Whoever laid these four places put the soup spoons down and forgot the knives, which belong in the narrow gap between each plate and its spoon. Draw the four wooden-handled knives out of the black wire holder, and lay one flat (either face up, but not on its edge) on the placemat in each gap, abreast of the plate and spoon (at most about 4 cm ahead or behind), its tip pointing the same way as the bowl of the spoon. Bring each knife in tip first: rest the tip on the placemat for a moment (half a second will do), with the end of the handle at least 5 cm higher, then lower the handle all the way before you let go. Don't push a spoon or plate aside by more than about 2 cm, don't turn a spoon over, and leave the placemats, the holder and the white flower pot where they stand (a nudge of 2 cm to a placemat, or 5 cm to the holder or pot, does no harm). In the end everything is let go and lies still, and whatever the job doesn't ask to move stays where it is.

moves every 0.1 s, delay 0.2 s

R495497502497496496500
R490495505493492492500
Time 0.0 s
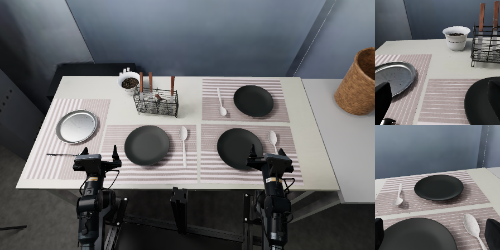C558 R575691347511522597599508487100 L417694346488523597599506511100

R478489513487482481492
R469484519482473472492
R459483526482467464489
R455484529484464460492
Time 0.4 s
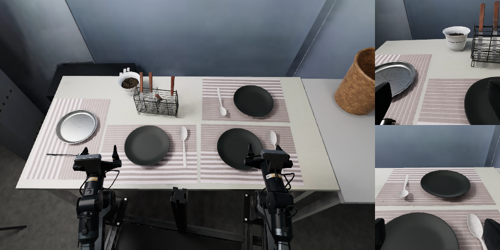C558 R571689349502531595600496500095 L417694346488523597599506511100

R450488531487463458490
R448490532491463457493
R445493532495463457490
R443495531498463457492
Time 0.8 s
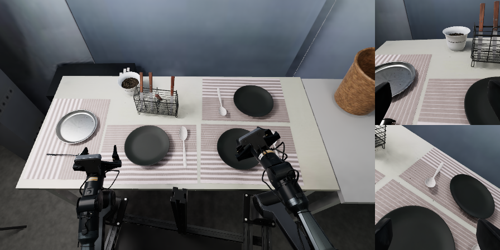C558 R555683359481551584580458543082 L417694346488523597599506511100

R439499529501463455489
R438501527504463455492
R438503526507465455490
R438505525509465454493
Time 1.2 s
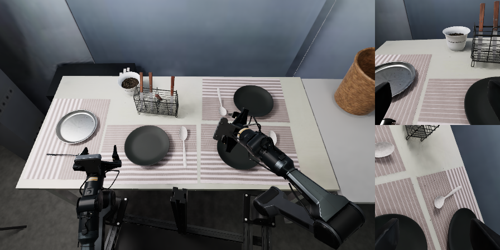C558 R534682369475564573528433569068 L417694346488523597599506511100

R439506524512467453490
R439507524514469453493
R441509524517472452494
R442509524519473452500
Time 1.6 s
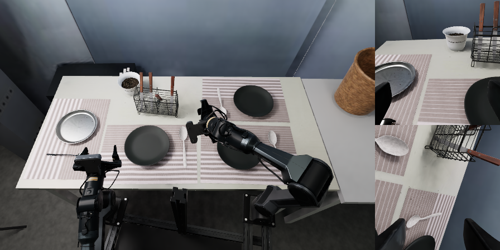C558 R512684377480568570463428559056 L417694346488523597599506511100

R443508524522476451500
R443507525524478451500
R444506528527482451500
R445505531530484451500
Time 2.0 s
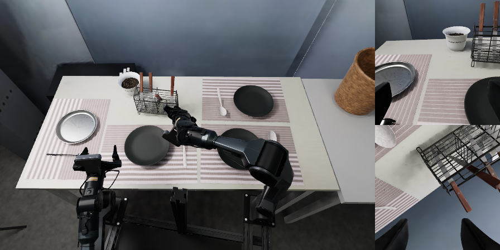C558 R490688384489560579416452525051 L417694346488523597599506511100

R454505536528489457500
R462505539526493464500
R479504538518497477500
R492502535511499486500
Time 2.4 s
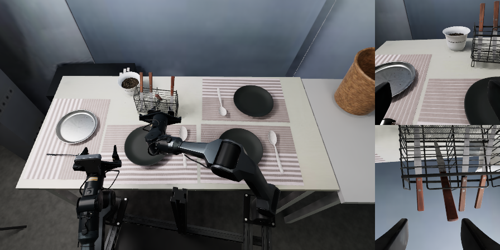C558 R471693394497537593400496498051 L417694346488523597599506511100

R502499525506501493500
R504497516504501497500
R502497507503500498500
R500498503
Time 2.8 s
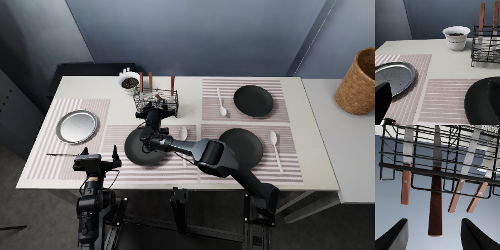C558 R467695403499527596401511496051 L417694346488523597599506511100

R501498502
R501499502
R501499502
R501500502
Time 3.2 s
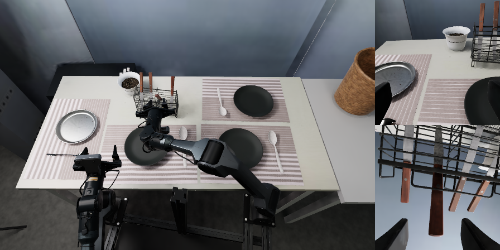C558 R467694404499526597401512496051 L417694346488523597599506511100

R501500502
R502500501
R502499501
hold
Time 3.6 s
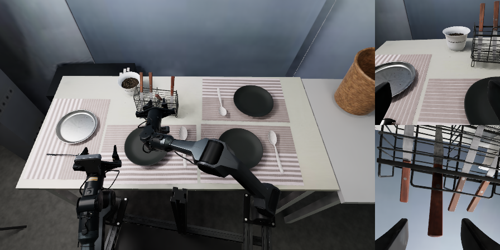C558 R467695404499525597401513495051 L417694346488523597599506511100

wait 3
R500501504500501501495
R500502508500500501495
R499504515500500502485
R499507520499499502486
R497506518499498502489
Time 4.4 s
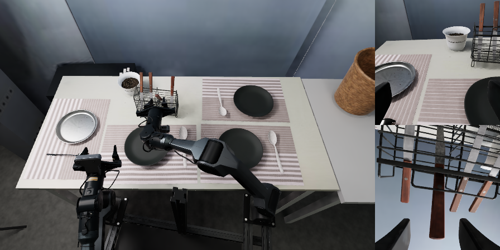C558 R468695406500525597401512497044 L417694346488523597599506511100

R496505514499498501494
R495503507
R495501502
R495501500
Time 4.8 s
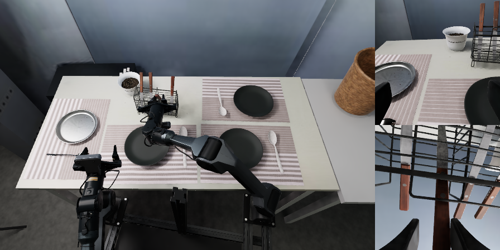C558 R468697412500525597401510497030 L417694346488523597599506511100

R496501500
R496501500
R496501499
R497501500500499500471
R498501500500499500471
